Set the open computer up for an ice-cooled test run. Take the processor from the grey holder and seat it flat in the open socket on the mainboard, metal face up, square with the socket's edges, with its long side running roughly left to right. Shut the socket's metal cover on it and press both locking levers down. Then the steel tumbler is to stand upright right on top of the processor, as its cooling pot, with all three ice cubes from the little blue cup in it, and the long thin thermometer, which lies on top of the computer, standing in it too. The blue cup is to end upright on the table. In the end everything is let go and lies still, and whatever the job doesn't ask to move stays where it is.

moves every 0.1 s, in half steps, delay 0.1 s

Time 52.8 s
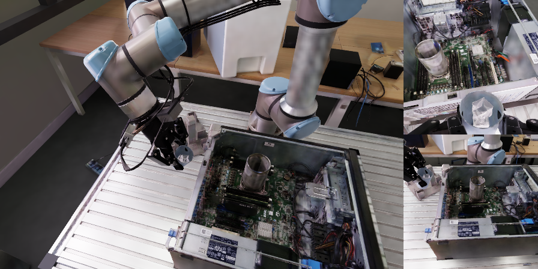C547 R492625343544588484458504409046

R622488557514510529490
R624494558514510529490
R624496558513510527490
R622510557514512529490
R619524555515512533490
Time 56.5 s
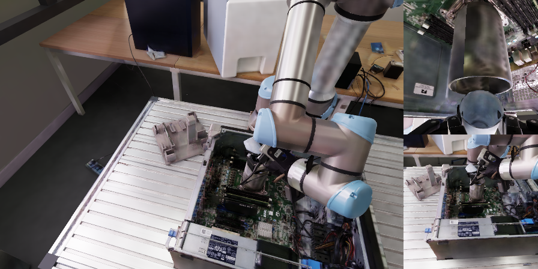C547 R539640364457547577413500452046

R496498501486488490490
R488494502470474478490
R483492499456466470490
R481490500448460458490
R483490499447464454490
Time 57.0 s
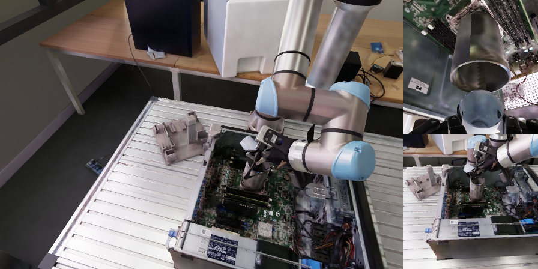C547 R537639364454568558422501437046

R487488498447470448490
R490488495448476446490
R494488494451480442490
R494488494454482444490
R496488495465486457490
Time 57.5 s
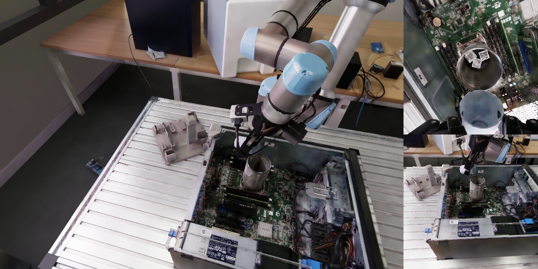C547 R534637363483597515438501421046

R497492497475490470490
R500496500489496487490
R498498501496500495490
hold
hold
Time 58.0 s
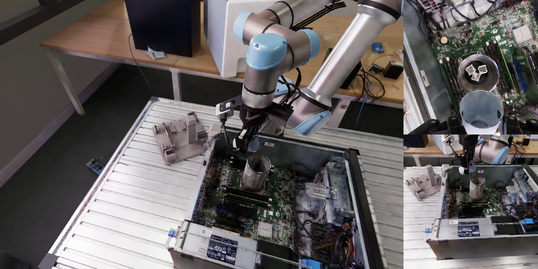C547 R534635363500600500443500418046

hold
hold
R500486500499498496490
R500472500496498495490
R468458485492494484490
R437454470488492477490
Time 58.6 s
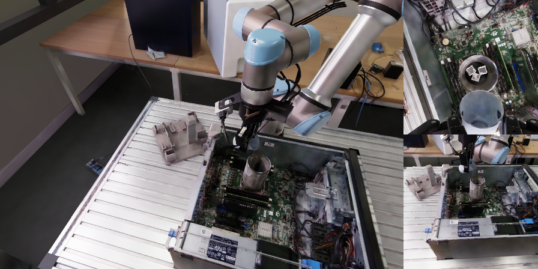C547 R534632363503600499444501417046

R396462452486488469490
R381472445486488469490
R366482439485488467490
R366484439485488467490
R366492439484488465490
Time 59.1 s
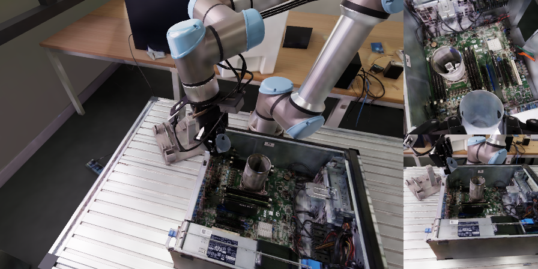C547 R509624351527596489452503412046

R367500441484488465490
R384542448482486459490
R401578455482484458490
R445622474482484458490
R473638488484488463490
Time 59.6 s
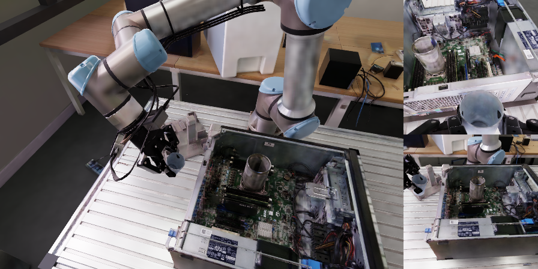C547 R482633339556581482464504407046

R497650499484490465490
R500648500485490467490
R503628501487490473490
R503606501488492477490
R500568500493494485490
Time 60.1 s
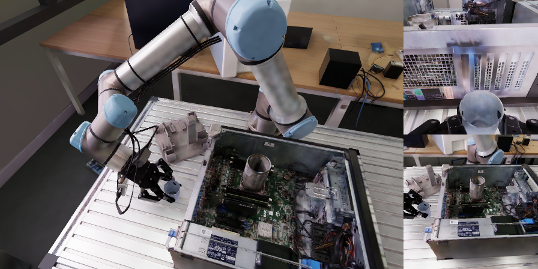C547 R481666338577560479473500404046

R500546500497498492490
R500524500
R502520499
R503510501
R502504499
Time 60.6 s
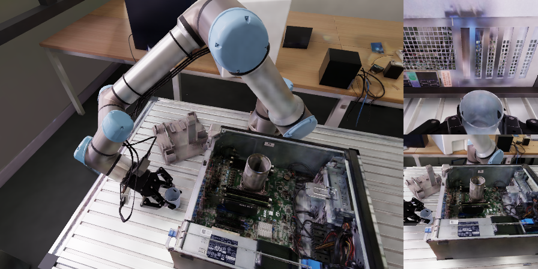C547 R481673338579558479474500403046

hold
hold
R502500499499500498525
R500500500499500498525
R500500500500500500525
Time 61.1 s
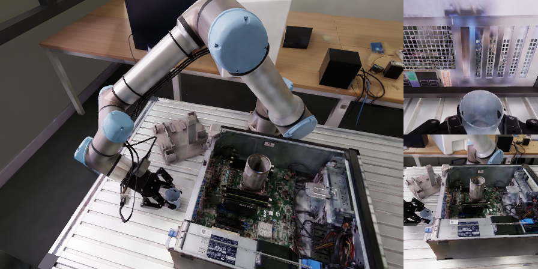C547 R481673338579557479474500403050

R500500500500500500516
hold
hold
hold
hold
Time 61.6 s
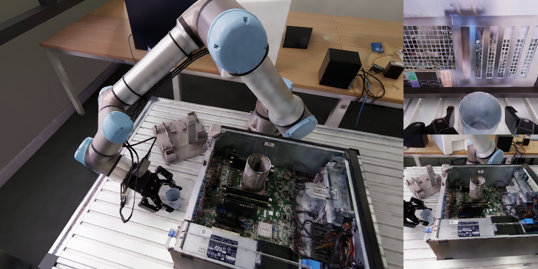C547 R481673338579557479474500403070

R496488501501500504500
R494476502
R489446504502500512500
R485424505503500516500
R477390508506500523500
R473376509508500525500
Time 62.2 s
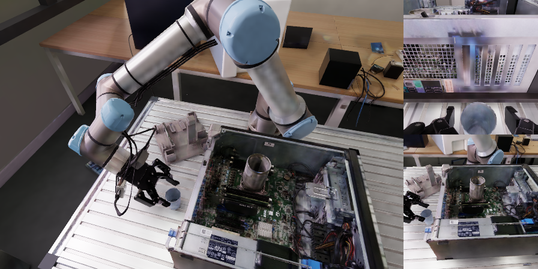C547 R478663338575563480474500403070

R486364496508500529492
R499366485509500533492
R539390460509500535492
R565414441510500537500
R597450424509500533487
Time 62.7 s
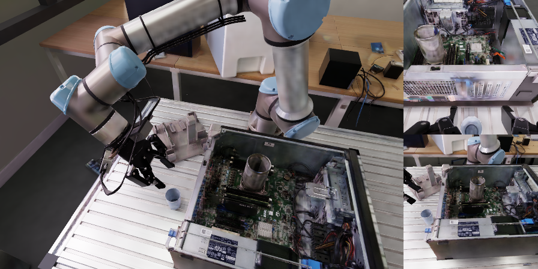C547 R481633333554583485474500403062

R602468420508500529487
R610484417509500527488
R608484418509500527500
R610484417507500527487
R610484417506500525487
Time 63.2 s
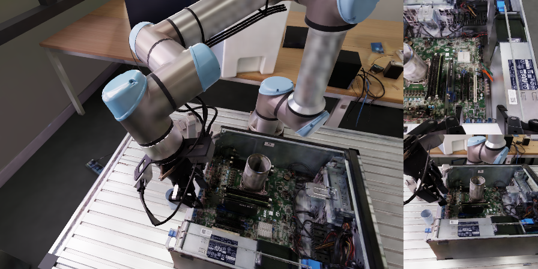C547 R503628316536593491474500403049

R610484417507500527487
R608486418509500527500
R607486416507500527490
R607488416507500527490
R591508430507500527491
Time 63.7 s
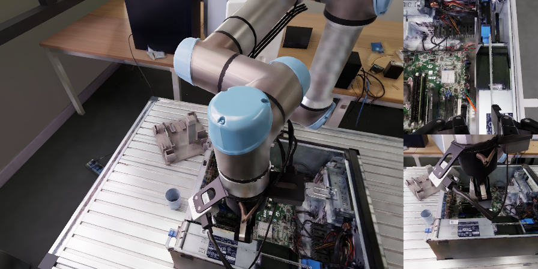C547 R528624296515599496474500403032

R572524444506500525500
R537536471506500517500
R515534489503500509500
R500524500
R500512500
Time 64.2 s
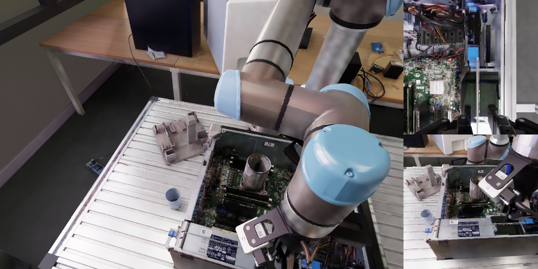C547 R539629287500600500474500403027

hold
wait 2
R500510500
R502518499
R502532499
R503542501
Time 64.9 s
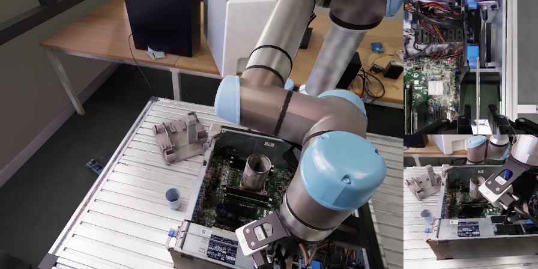C547 R539631287500600500474500403027

R503540501
R503532501
R502520499
R500514500
R500508500
